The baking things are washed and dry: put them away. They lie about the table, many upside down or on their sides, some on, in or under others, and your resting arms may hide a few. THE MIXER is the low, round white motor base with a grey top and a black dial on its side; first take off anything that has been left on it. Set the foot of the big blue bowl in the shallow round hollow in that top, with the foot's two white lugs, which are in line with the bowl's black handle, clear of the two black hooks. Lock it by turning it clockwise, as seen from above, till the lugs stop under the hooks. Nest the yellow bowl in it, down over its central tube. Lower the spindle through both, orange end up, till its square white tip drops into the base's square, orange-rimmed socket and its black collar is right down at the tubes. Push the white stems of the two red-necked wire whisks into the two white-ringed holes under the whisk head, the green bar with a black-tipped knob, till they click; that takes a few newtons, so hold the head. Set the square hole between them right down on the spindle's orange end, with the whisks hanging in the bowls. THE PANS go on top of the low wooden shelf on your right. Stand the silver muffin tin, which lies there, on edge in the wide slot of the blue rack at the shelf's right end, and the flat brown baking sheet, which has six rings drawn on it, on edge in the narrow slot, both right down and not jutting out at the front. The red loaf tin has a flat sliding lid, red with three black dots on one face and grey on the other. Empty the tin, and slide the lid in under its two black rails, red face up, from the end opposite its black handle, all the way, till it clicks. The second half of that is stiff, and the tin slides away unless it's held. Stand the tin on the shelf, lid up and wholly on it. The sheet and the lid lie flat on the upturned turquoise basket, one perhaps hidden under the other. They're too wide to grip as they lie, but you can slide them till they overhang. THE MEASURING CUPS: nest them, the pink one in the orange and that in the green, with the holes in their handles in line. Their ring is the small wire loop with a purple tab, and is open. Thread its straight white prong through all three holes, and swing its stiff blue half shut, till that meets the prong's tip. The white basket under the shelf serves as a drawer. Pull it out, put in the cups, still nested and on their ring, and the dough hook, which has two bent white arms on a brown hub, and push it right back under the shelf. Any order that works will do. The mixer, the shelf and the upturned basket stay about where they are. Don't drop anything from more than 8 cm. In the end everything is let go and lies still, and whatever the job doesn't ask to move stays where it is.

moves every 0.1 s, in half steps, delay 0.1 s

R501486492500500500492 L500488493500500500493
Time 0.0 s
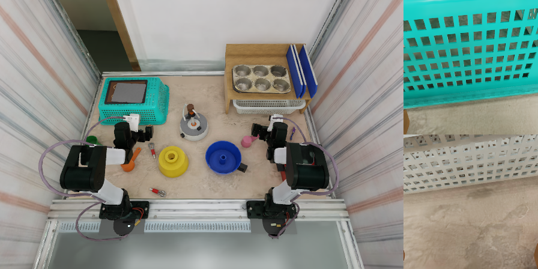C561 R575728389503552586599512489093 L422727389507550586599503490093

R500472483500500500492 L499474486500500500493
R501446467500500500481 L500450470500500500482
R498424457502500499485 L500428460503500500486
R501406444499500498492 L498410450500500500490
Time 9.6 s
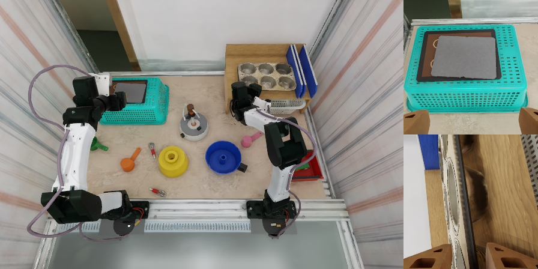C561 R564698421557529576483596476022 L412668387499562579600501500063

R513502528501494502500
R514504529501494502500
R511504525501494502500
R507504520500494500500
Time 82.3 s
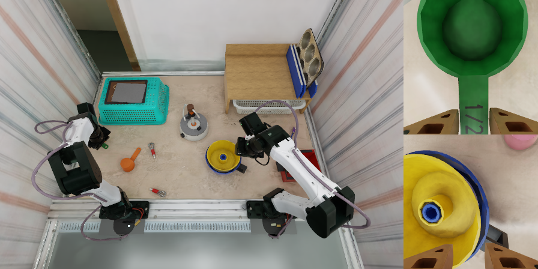C561 R538703343479595524597523492020 L383723362479597513555501583020

R463406520529504556509 L566478482497558500490
R458402524532504561511 L565478484499558498490
R454400529535504561506 L563478484500558500490
R452402533536502563509 L564480483500558500490
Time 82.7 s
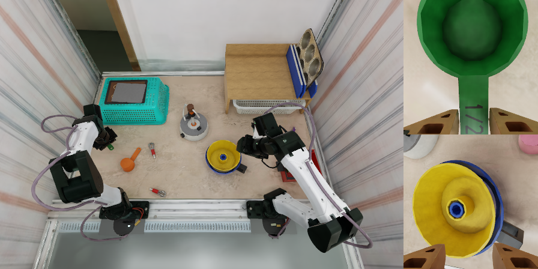C561 R538694342463587534590543489033 L391722361483597518575501566020

R454404531535502561506 L564478483500560500490
R455400533536502563509 L563480484500560500490
R454392531539502563506 L563480484500558500490
R455388530540500565500 L564482483500558500490
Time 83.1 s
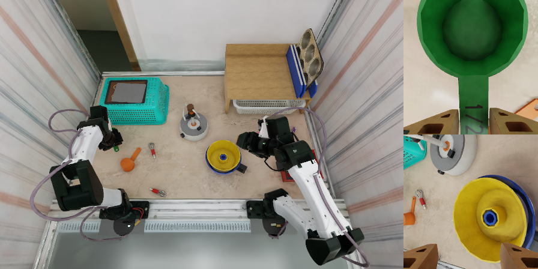C561 R535685344445569547574566490046 L401720359489597522592501539020

R458384531542498564500 L566482482500558497490
R460384530543496563500 L565484480500558497490
R458382528547492560500 L565484480500558497490
R461384524551488559500 L565486480502560499490
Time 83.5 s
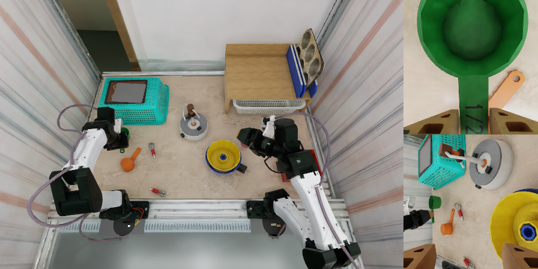C561 R532678347434551555558581494046 L409719358495597524599501515020

R463382524554484557500 L565486480502560499490
R465386520559478553500 L563488478500560497490
R465386516564474550500 L565486480500558497490
R466392508567468545500 L565488480500558497490
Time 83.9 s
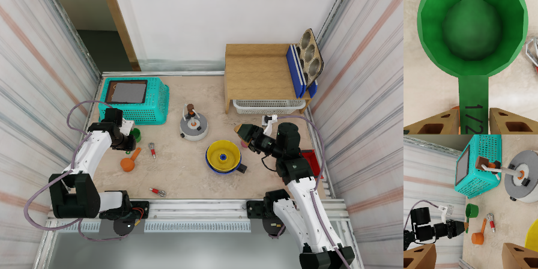C561 R529673352424524560535593507046 L419719356503597524599501483020

R468394501570466541500 L563488478500558497490
R469398495573462536500 L563488478500558497490
R470410492572460531500 L563488478500558497490
R472418486574458527500 L565490480500560497490
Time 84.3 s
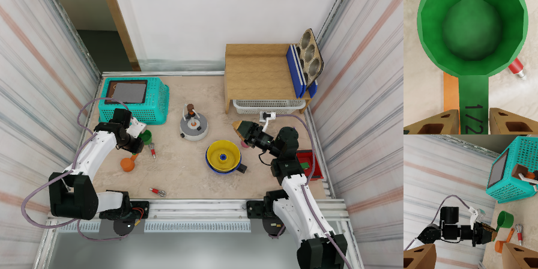C561 R526670355416503555519595525046 L427719355509597522591501459020

R475420479581456525500 L565490480500560497490
R477424472582456524500 L563492481500558497490
R475428466582460517500 L564494483499558496490
R479436461573466511500 L546494489499542496490
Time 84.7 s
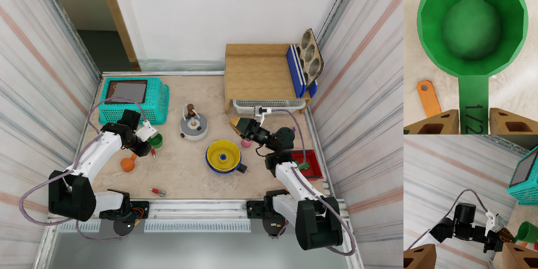C561 R523668359411487543505592540046 L435719353515597520576502435020

R485442456562474507500 L530490493499526496490
R490444453551482505500 L516486498499514496490
R494444455542488504500 L514486499499508496490
R495458466532492504500 L514484499499506496490
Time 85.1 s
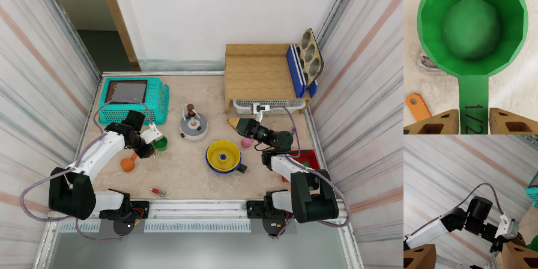C561 R521665357408477531498584555046 L438720352517597517567501426020

R496468474526492501500 L513484501501504494490
R496474478521494502500 L511484502501504494490
R497478482517494500500 L508488501
R497482490513496501500 L506492501
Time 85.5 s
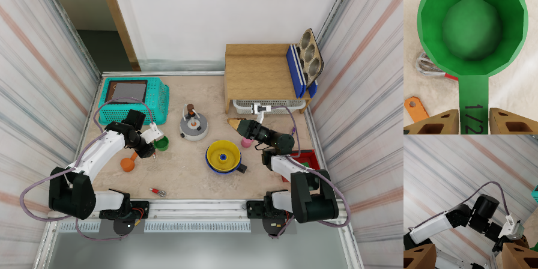C561 R521663355407474528496579561046 L440719352519597516566500425020

R498486494510498500500 L502496499
R500488500506500501500
R500490500
R500494503
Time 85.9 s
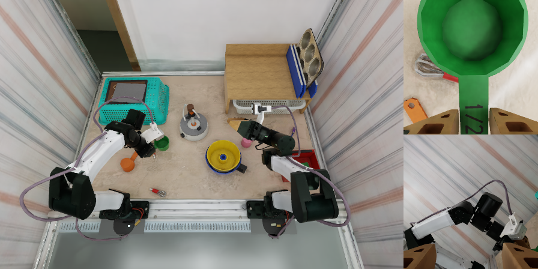C561 R521661354407473525495577564046 L440718351520597516565499424020

hold
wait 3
L506498501501506502490
L512498499501512502490
L522500496501520504490
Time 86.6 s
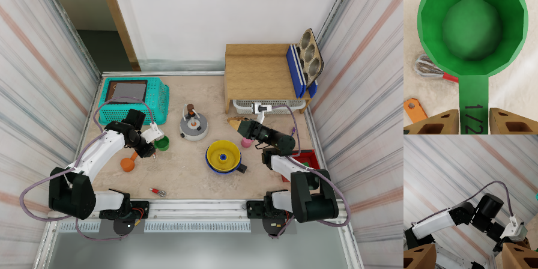C561 R521661354407473525495576565046 L441718351520597516565499424020

L528504494499528506490
L536510491499538508490
L542514489497544510490
L545514487498550511490
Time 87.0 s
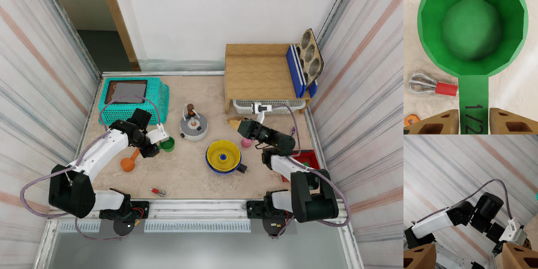C561 R521661354407473525495576565046 L447717351521597513549501413020

L546514489498552511490
L545514490498552511490
L542516489498552511490
L535528490498546511490
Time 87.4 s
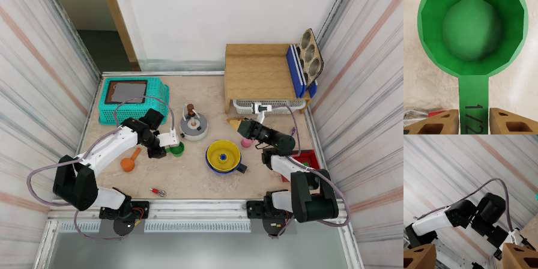C561 R521661354407473525495576565046 L455718349522597509526503404020

L525538489498540511490
L517542493498530511490
L507540500500518507490
L501540504502510506490
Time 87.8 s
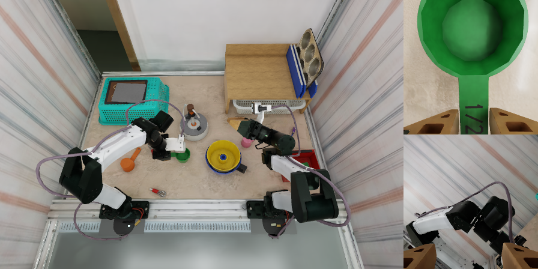C561 R521661354407473525495576564046 L461722347519598502505501400020

L498538507502504506490
L494544502499502506490
L490548497498500507490
L488548494498500507490
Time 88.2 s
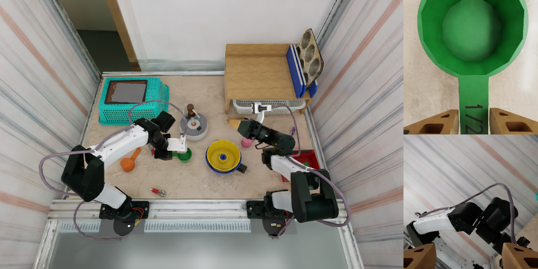C561 R521661354407473526495576564046 L462723348520598504504503400020

L489548495498500507490
L489544495498500507490
L489540495498500507490
L489534495498500507490
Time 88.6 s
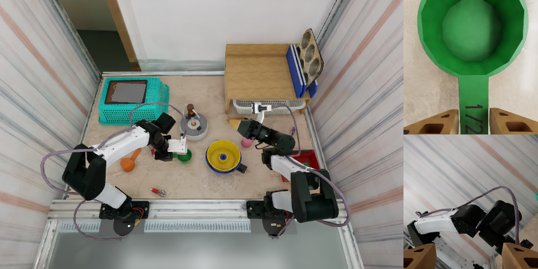C561 R521661354407473526495576564046 L462725348520598503503503400020

L488532494498500507490
L488532494498500507490
L487532492498500507490
L488526494498500507490
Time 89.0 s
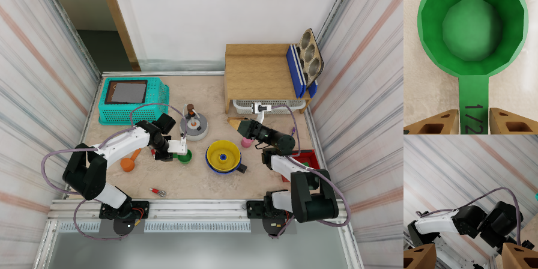C561 R521661354407473526495576564046 L461727348520598503503503400020

L492514499
L497504502
L496504501
L494504499
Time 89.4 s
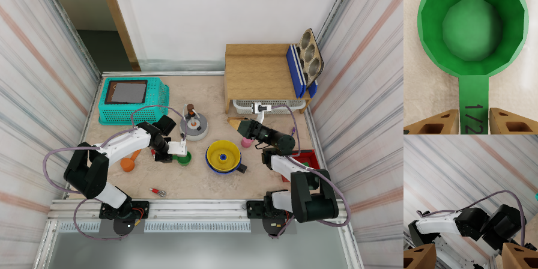C561 R521661354407473526495576564046 L461729348519598503503502400020

L496504498
L496504498
L496504498
L496504498
L496504498
L496504498
L496504498
L496504498500498503528
L496504498500498503528
L498502497498498501523
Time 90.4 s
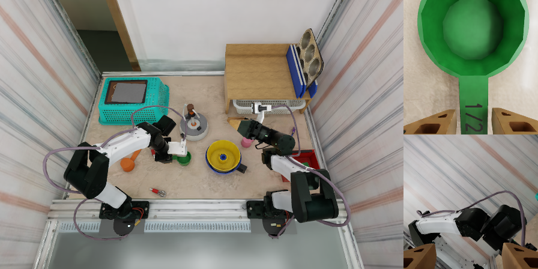C561 R521661354407473526495576564046 L460730348517598503503502400035

L506492501
L510488503
L508488504
L508488504
L508488504
L508488504
L508488504
L508488504
L507490502
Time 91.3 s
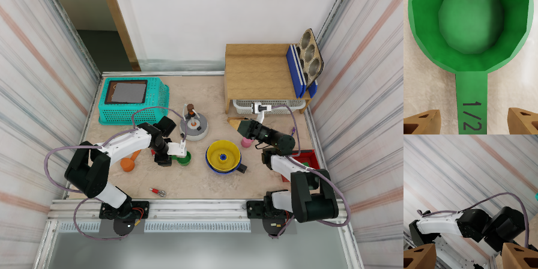C561 R521661354407473526495576564046 L460730348516599503503502400046

L503494500
L502496499
L500496500
hold
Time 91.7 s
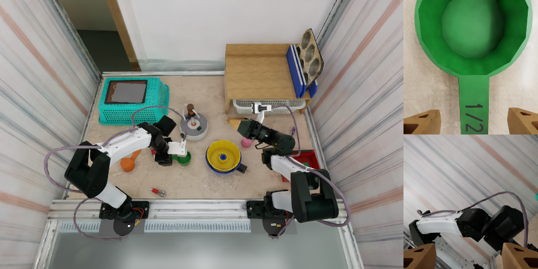C561 R521661354407473526495576564046 L460730348517598503503502400046

hold
hold
hold
hold
hold
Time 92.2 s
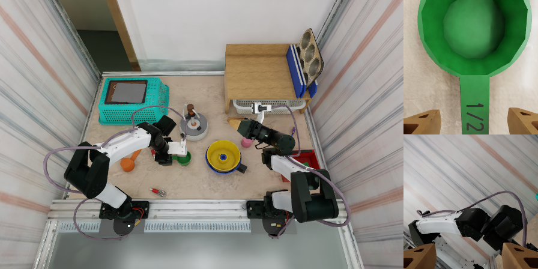C561 R521661354407473526495576564046 L460729348518598503503503400046

hold
L496490498
L493478498
L488458497498498501500
L481446494
L457454489496482505500
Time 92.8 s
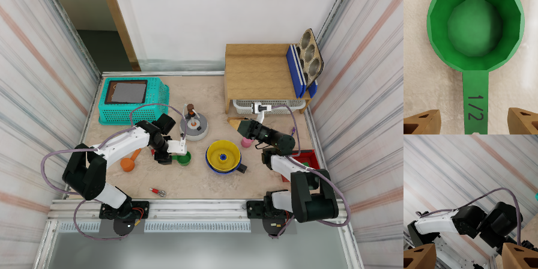C561 R521661354407473526495576564046 L460725348518598504504504400046

L434468484493468508500
L419490480488456511507
L414504481487450512507
L412516478485448513509
